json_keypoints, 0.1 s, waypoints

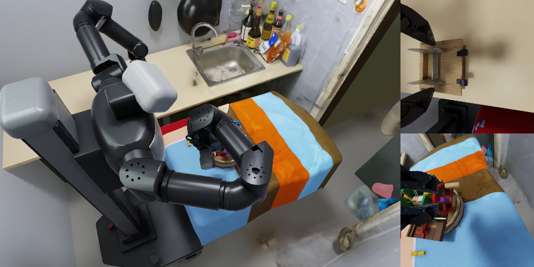R 342 -71 218, 48 6 -87, -83 33 -44, 21. L 75 484 73, -26 1 -97, -3 -100 0, 89. Camera 32 -555 1146, 23 53 -82, 92 -40 0
{"right": {"points": [283.6, -77.9, 322.8, 358.9, -77.6, 227.2, 324.6, -64.1, 209.0]}, "left": {"points": [106.4, 483.8, 188.9, 73.8, 430.1, 73.1, 77.1, 538.9, 72.9]}}

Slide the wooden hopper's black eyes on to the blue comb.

{"right": {"points": [283.2, -77.7, 322.7, 358.7, -77.5, 227.2, 324.3, -64.0, 208.9]}, "left": {"points": [106.0, 482.8, 188.5, 73.3, 450.4, 72.8, 75.5, 516.8, 72.7]}}
